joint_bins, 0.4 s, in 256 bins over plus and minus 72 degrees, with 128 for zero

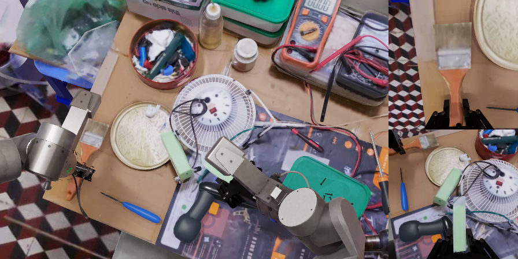R joints 0 26 -40 -120 -20 59 48, 283 11 140, 21 53 -82, 93 -36 0, 21. L joints -16 70 65 -114 -113 35 52, 212 311 25, 1 0 -100, -1 -100 0, 20. Camera 132 26 1097, 22 7 -97, 31 -95 0

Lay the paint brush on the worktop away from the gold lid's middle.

145 98 128 161 121 127 124 0 128 126 128 130 130 128 127 0
